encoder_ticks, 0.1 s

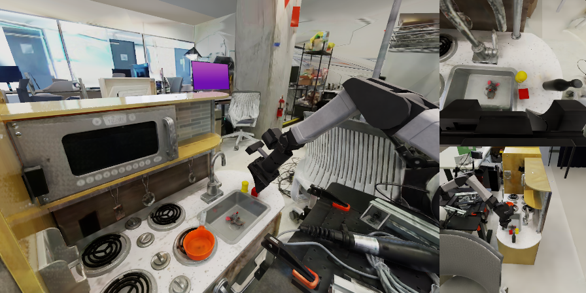R joints -17 153 108 -14 -12 -19, 545 -140 70, 55 6 -83, 11 -99 0, 55. Camera 228 402 481, 67 -64 -36, -69 -73 2
1858,3787,3279,1887,1907,1826,55

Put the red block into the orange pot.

1842,3819,3343,1853,1862,1766,54
